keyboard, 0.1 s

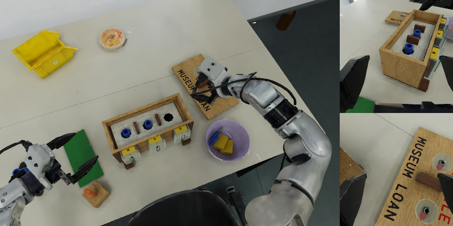R 92 577 363, -56 68 47, 58 -8 81, 81. L -209 515 148, 65 27 71, 74 0 -68, 81. Camera 688, 0 91 42, 100 0 0

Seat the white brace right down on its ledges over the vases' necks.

R> d9 f12 w9 i1 e5 j1
